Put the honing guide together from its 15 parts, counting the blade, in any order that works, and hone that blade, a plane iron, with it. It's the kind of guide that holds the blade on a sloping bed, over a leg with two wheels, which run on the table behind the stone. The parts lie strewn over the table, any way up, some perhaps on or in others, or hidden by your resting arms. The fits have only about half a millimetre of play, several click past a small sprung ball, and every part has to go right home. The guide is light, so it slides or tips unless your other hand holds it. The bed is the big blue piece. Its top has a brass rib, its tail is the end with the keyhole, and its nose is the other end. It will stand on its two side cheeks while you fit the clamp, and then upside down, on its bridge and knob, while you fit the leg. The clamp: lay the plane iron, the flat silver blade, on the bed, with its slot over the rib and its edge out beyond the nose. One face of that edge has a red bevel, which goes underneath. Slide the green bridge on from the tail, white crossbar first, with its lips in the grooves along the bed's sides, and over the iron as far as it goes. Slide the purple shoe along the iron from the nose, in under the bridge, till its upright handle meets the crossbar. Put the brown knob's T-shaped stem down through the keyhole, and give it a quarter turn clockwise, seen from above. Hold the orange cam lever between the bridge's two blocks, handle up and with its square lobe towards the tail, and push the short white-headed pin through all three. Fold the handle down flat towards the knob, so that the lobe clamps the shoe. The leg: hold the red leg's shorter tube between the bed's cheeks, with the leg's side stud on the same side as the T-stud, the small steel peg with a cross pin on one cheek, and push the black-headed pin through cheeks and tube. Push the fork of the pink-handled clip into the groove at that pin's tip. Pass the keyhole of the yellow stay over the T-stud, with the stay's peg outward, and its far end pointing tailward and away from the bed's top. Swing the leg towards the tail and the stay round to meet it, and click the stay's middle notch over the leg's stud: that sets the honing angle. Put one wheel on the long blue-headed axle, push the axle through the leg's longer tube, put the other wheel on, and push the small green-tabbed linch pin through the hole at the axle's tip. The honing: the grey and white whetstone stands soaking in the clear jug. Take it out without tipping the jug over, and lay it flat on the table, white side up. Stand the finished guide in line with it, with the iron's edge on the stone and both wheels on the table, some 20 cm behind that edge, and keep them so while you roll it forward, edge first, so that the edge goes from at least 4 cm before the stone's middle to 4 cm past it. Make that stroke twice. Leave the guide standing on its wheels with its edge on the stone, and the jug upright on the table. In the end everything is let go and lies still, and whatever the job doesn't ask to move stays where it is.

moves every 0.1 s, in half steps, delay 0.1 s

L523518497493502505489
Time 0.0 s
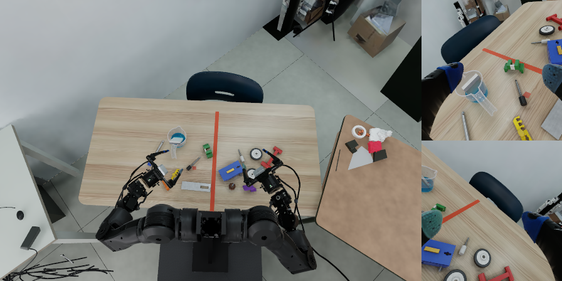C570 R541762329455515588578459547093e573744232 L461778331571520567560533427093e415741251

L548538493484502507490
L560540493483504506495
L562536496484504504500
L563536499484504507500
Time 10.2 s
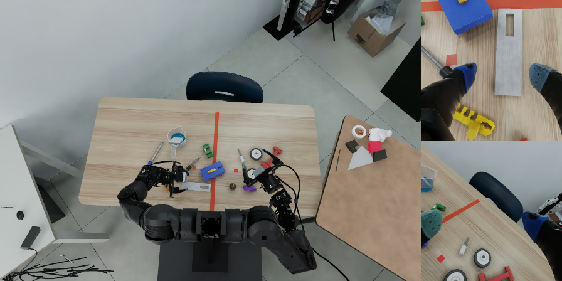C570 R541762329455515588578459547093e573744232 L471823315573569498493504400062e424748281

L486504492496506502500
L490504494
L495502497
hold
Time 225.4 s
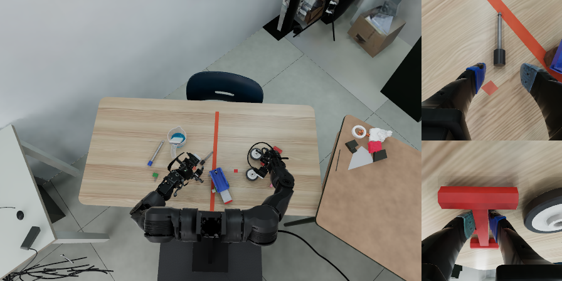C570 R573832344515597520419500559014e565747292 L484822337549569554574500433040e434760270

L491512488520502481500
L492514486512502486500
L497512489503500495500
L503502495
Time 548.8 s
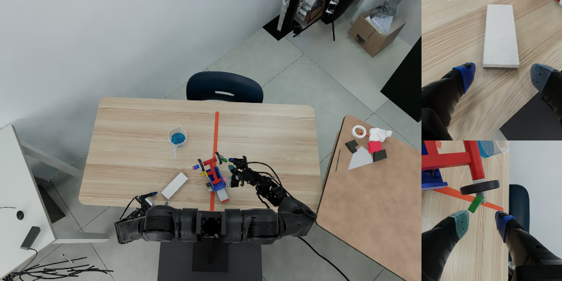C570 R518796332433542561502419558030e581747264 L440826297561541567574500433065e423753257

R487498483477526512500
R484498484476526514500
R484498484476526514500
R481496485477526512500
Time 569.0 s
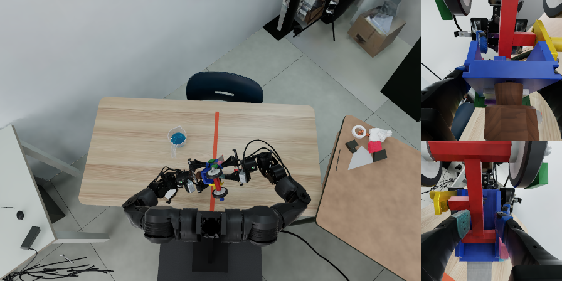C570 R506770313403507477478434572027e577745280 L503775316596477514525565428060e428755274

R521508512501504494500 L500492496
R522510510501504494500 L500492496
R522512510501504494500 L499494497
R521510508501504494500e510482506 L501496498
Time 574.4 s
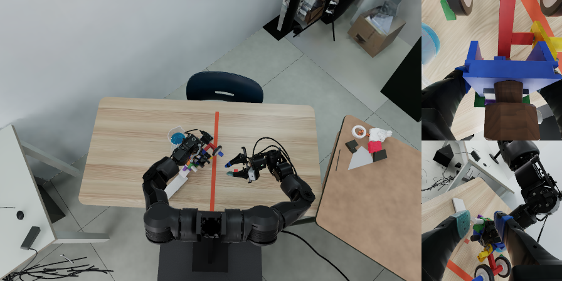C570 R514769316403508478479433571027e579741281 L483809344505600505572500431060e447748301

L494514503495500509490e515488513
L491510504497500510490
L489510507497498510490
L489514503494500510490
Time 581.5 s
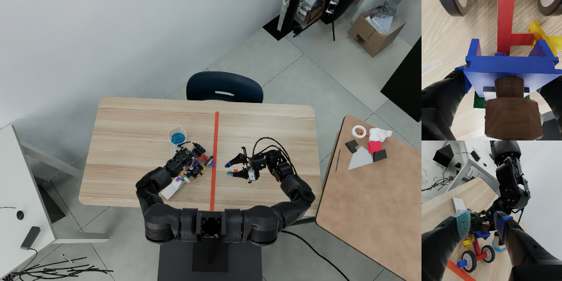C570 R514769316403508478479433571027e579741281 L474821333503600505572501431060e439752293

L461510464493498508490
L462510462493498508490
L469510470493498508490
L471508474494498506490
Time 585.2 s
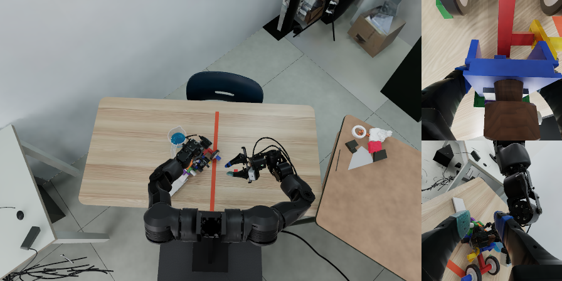C570 R514769316403508478479433571027e579741281 L481821342500600501573501432060e452751300

L519494523
L520494521
L516494516
L512494511
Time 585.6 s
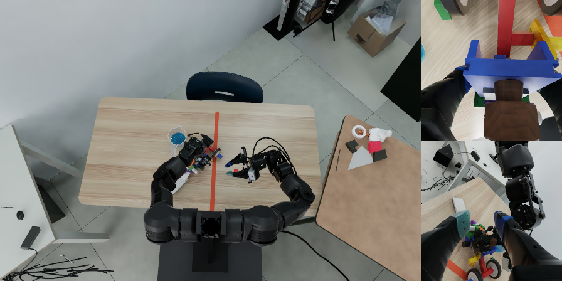C570 R514769316403508478479433571027e579741281 L483821344500600502574501432060e455750302

L510494510
L508494509
L500500500500500500490
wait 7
L488500489
L477500475
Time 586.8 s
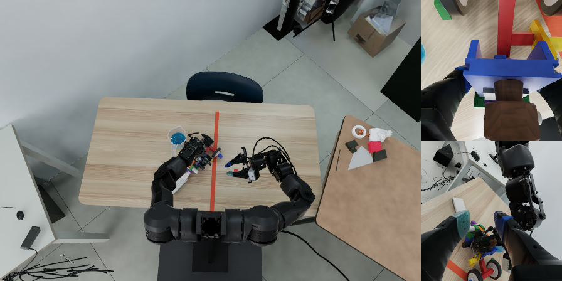C570 R514769316403508478479433571027e579741281 L483821344500600502573501432060e455750301

L466506467
L460510465
L460512465
L457510462
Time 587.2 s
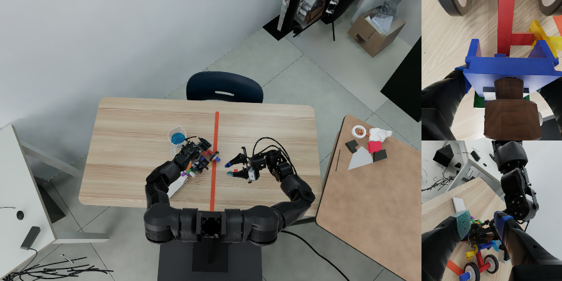C570 R514769316403508478479433571027e579741281 L480821340502600504572501431060e448752298

L457514459
L453512457495498504490
L453510454495498504490
L449510452494498506490
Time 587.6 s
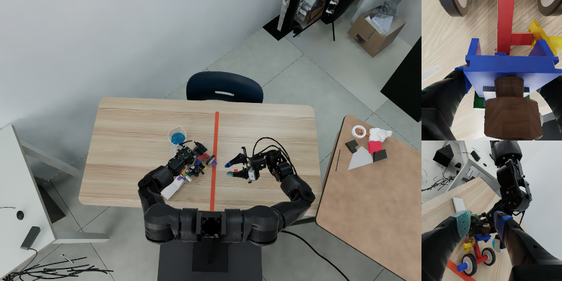C570 R514769316403508478479433571027e579741281 L475821334503600505572501431060e440752294

L452512456493498505490
L456512461494496506490
L461512464494496506490
L468510472494498506490
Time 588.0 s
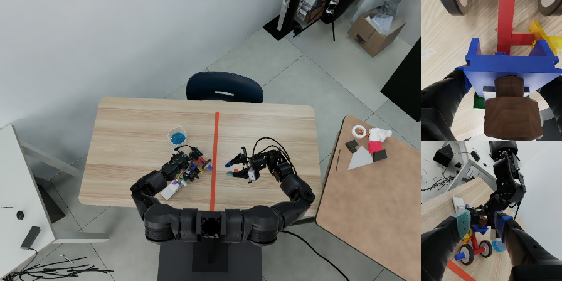C570 R514769316403508478479433571027e579741281 L470821329504600505572501431060e434752289

L468508475494498506490
L469508473494498506490
L469508473494496506490
L471508474494496506490
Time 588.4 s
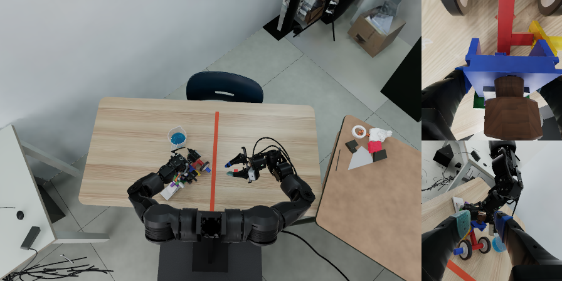C570 R514769316403508478479433571027e579741281 L468821327504600505572501431060e432751287

L470508476494496506490
L474508478495498504490
L478508483495498504490
L480506486494496506490
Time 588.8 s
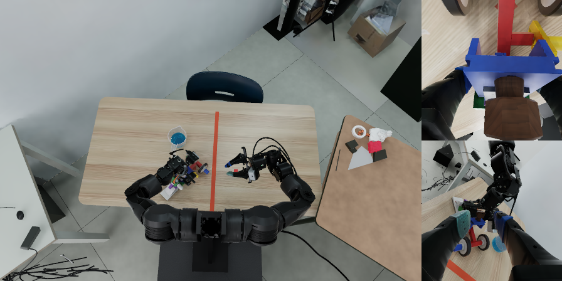C570 R514769316403508478479433571027e579741281 L466821325504600505572501431060e430751286

L482504487494496506490
L482504487494498506490
L500500500500500500490
L500500500
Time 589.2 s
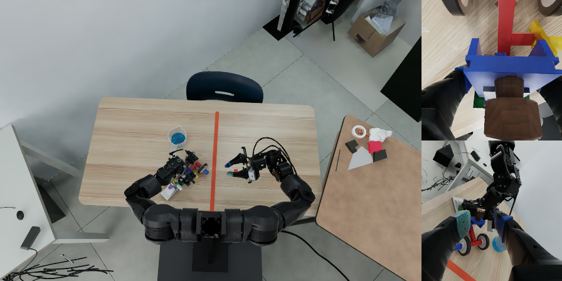C570 R514769316403508478479433571027e579741281 L466821325503600504572501431060e430751286

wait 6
L516474521502500501490
L533446542504500500490
L549452563505502499490
L567466580508502493490
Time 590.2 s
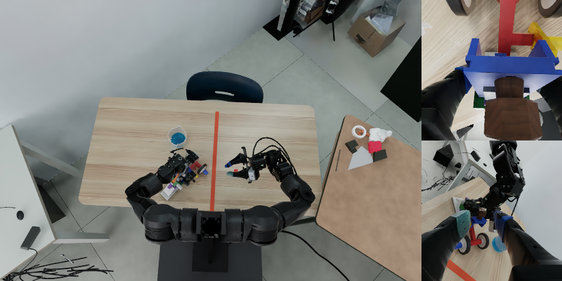C570 R514769316403508478479433571027e579741281 L467818326500600502573501431060e432751288

L566478577508502493490
L550478557507502495490
L546478548507502495490
L540482546506502497490
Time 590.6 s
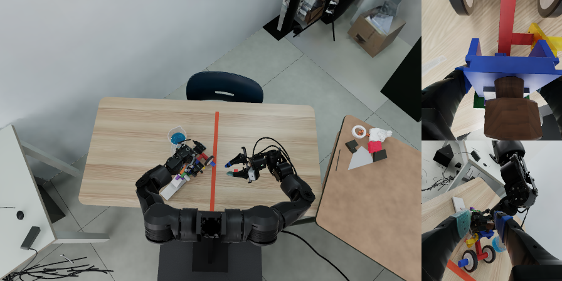C570 R514769316403508478479433571027e579741281 L475817335501600503573501432060e440751295

L539482545506502497490
L536480542506504497490
L532480537506504497490
L528482532506502497490
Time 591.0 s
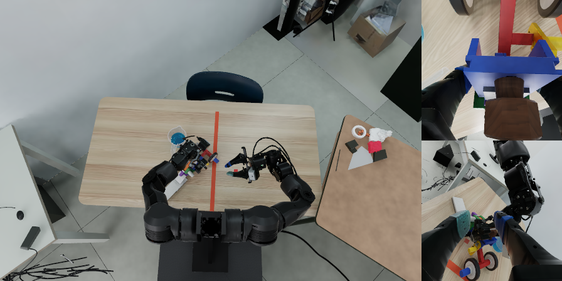C570 R514769316403508478479433571027e579741281 L479817340501600502573501432060e446751298

L526482531506502497490
L526482531506502497490
L526482531506502497490
L526482531506502497490
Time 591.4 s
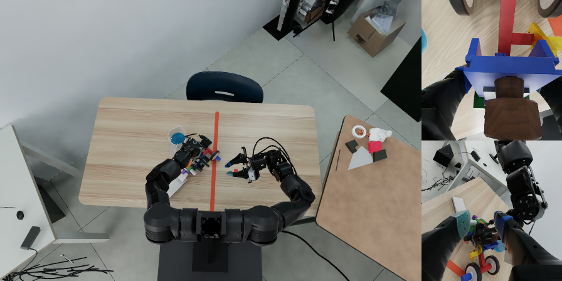C570 R514769316403508478479433571027e579741281 L481817342501600502573501432060e449750300

L520482525506502497490
L516480521506504497490
L512482519506504497490
L512482519506502497490
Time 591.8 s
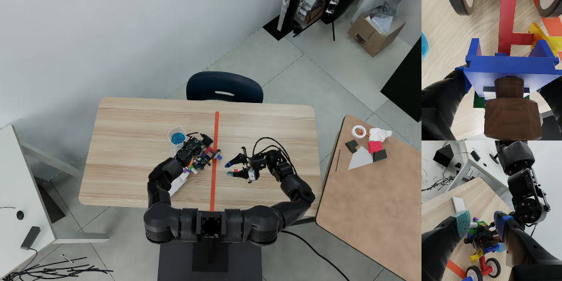C570 R514769316403508478479433571027e579741281 L483817343501600502573501432060e451750301

L512482519506502497490
L512482519506502497490
L510486515506502497490
L507492508
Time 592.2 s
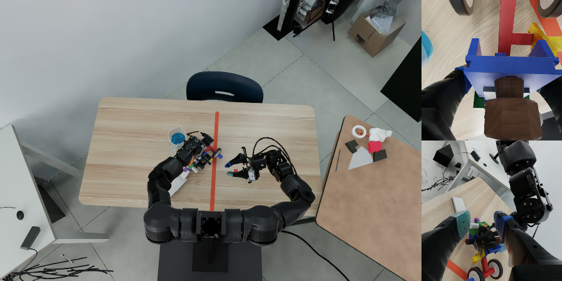C570 R514769316403508478479433571027e579741281 L484815345502600504573502431060e451749301

L502496504
hold
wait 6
L501506498
L500512496
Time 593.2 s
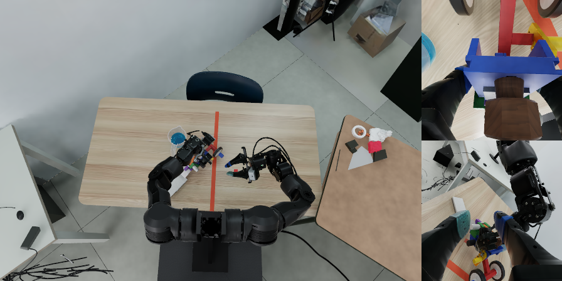C570 R514769316403508478479433571027e579741281 L485815345503600506572502431060e451749301

L499512495
L499516490
L503518488
L503516488
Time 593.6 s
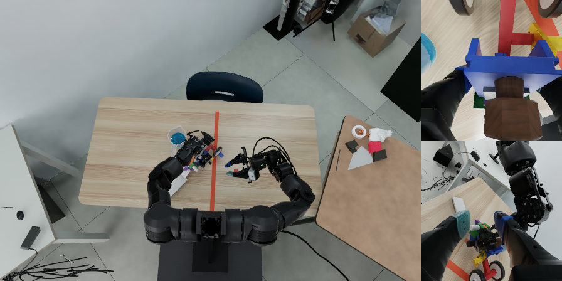C570 R514769316403508478479433571027e579741281 L484816346503600507572502431060e451749301

L504518489
L502520492
L501516491
L502516492
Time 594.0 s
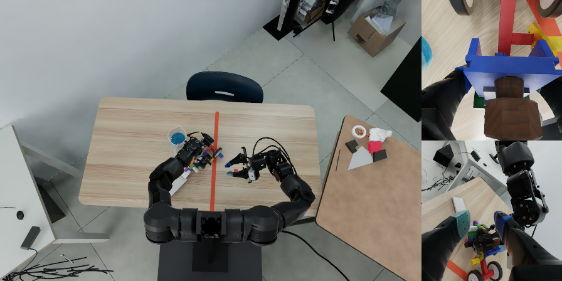C570 R514769316403508478479433571027e579741281 L484818345503600507573503432060e452750301

L504518493
L502516492
L503516490
L500522488
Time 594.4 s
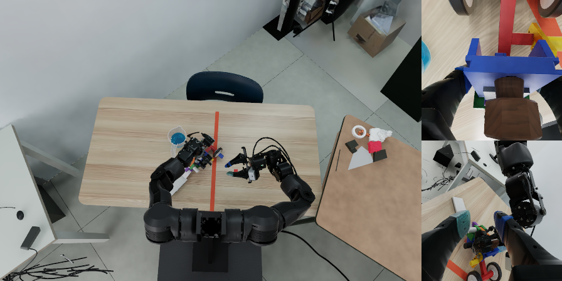C570 R514769316403508478479433571027e579741281 L484820346503600507573503432060e453750301

L500520488
L503514488
L501512487
L501512487
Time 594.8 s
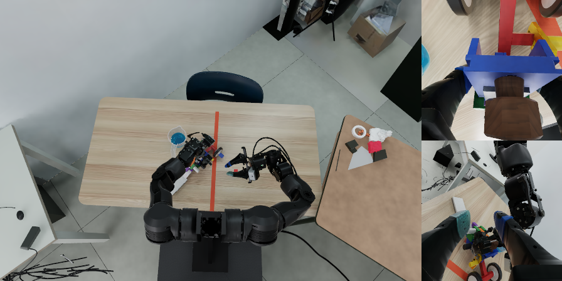C570 R514769316403508478479433571027e579741281 L485820346503600508573503431060e454750301

L500512488
L500512488
L501508491
L498506492
L500506493
L497506494
L499504495
L499504495
L499504495
L486504480
L473504466
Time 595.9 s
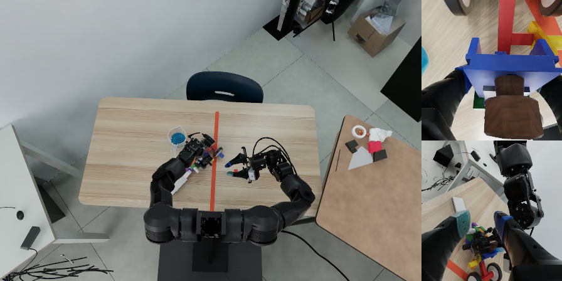C570 R514769316403508478479433571027e579741281 L485821346503600508572503431060e453751300

L462506457
L452508459495498504490
L450508459495498504490
L451508458495498504490
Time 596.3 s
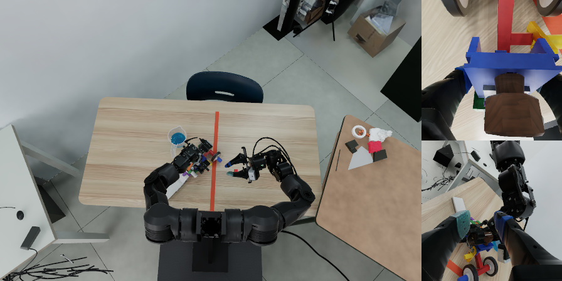C570 R514769316403508478479433571027e579741281 L482821339506599509571502430060e446752296

L449508457495498504490
L447508456495498504490
L447508456497498505490
L448508454496496507490
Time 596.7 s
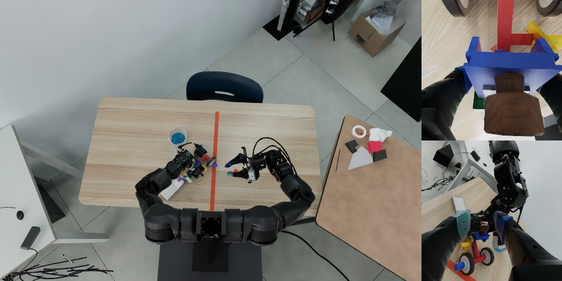C570 R514769316403508478479433571027e579741281 L476821333507599509571501430060e438753291

L461508468494498506490
L461506471494498506490
L461504468496498507490
L459504467496498507490
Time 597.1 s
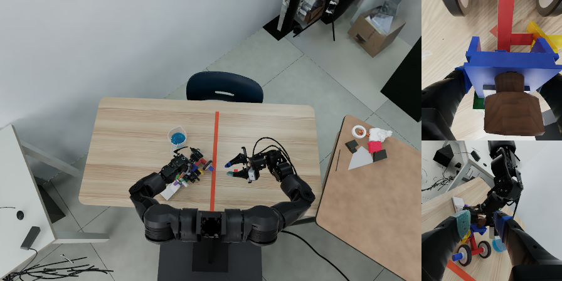C570 R514769316403508478479433571027e579741281 L472821328507599508572501430060e433752288

L469504478497498505490
L472504481497498505490
L473504482497498505490
L473504480497498505490
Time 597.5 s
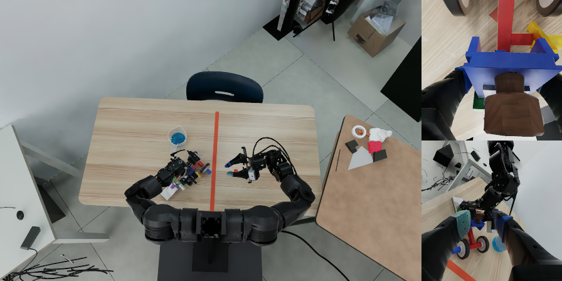C570 R514769316403508478479433571027e579741281 L469821325506599508572501430060e429751285

L473504480497498505490
L473504480495498504490
L473504482495498504490
L476504486496498507490
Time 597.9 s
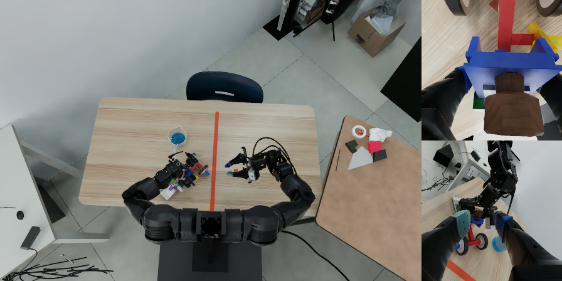C570 R514769316403508478479433571027e579741281 L467821323507599509572501430060e428751283

L479504488496498507490
L481504489497500505490
L483504490497500505490
L500500500500500500490
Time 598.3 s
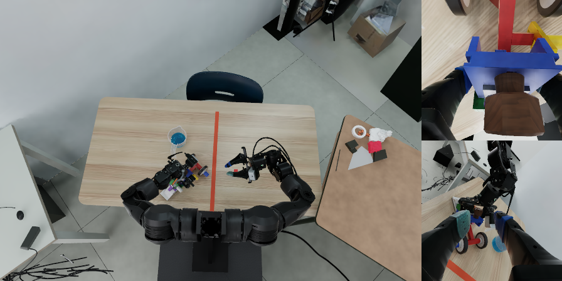C570 R514769316403508478479433571027e579741281 L466821322507599509572501430060e427750283

hold
hold
L494500499
L494500499
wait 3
L496498502
L494498506
L491496508
L490494510
L490494510
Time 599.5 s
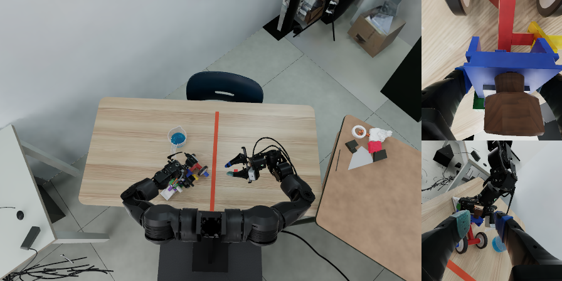C570 R514769316403508478479433571027e579741281 L466821322507599508571501430060e427750283

L491496508
L491496508
L491496508
L492496507
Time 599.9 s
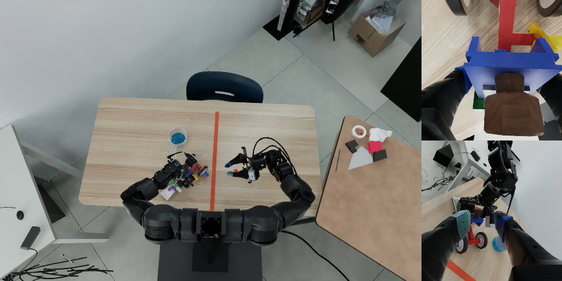C570 R514769316403508478479433571027e579741281 L466821322507599508571500429060e427750283

L493498505
L495498504
L498498503
hold
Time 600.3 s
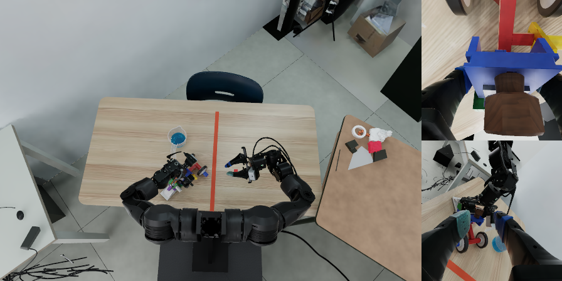C570 R514769316403508478479433571027e579741281 L465821322507599508571500430060e426750283

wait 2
L500500500500500500520
L500500500500500500520
L503500502501500498513
L508498502
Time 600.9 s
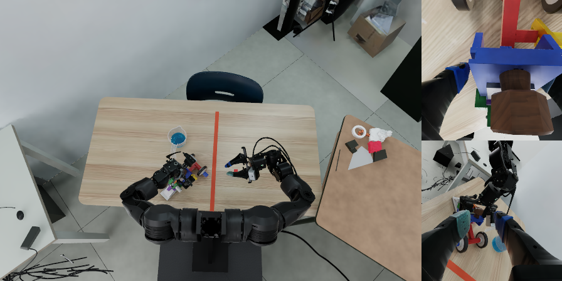C570 R514769316403508478479433571027e579741281 L464821322506600507571501430078e426750283

L506498501
L506500501
L503500502
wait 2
L502480504503500499500
L503462506505500499500
L501452510
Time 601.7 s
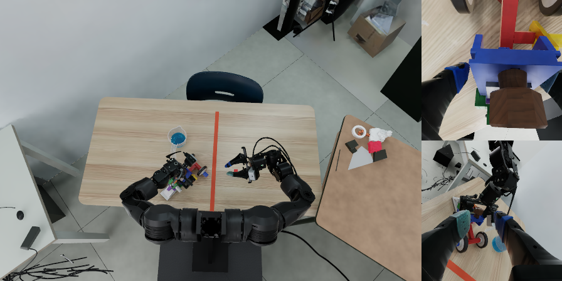C570 R514769316403508478479433571027e579741281 L465819323506599508571501430079e426749283

L495452509504500500500
L494450503
L492450498
L490452497
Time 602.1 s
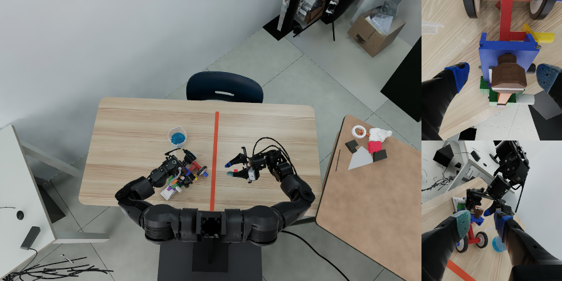C570 R514769316403508478479433571027e579741281 L465809324507599510571502430079e423746283

L489452498
L491470499
L495488501
L497498498
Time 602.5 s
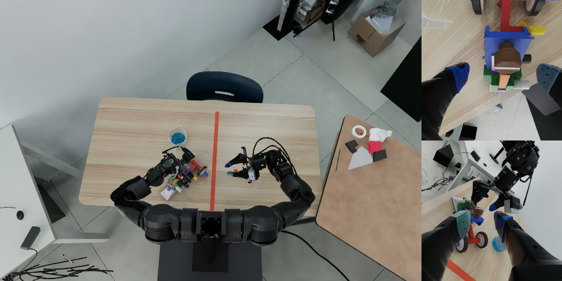C570 R514769316403508478479433571027e579741281 L464802323507599511571503430079e421743283

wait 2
L505476535
L512454571
L519458583505500496500
L520474562505502496500
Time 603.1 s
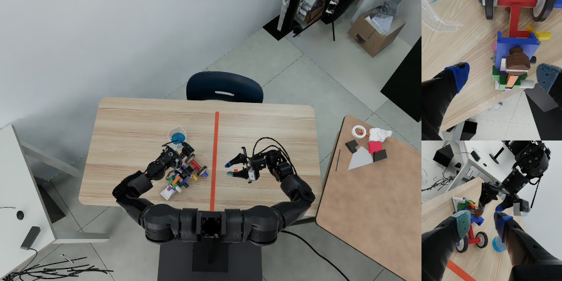C570 R514769316403508478479433571027e579741281 L464798331506599510572503430079e423743287

L514490540e513482533
L514494529e509480528
L507490527
L507492525
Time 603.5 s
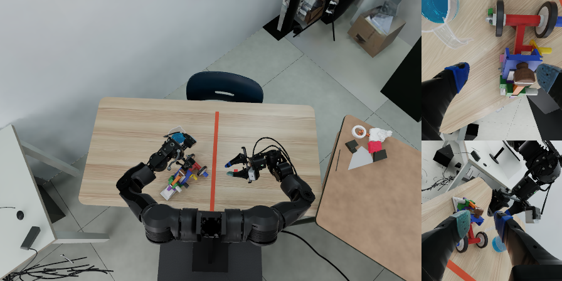C570 R514769316403508478479433571027e579741281 L465795338506599510572502430079e426740293

L509498517
L508498514
L508498514e504486516
L508498514e504484516
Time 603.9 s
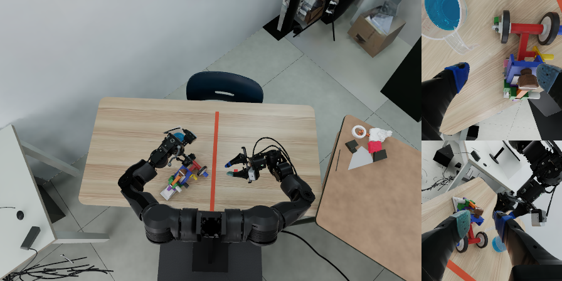C570 R514769316403508478479433571027e579741281 L466795341507599511572503430079e427740295

L505496512
L505496507
L504502500
L504502500
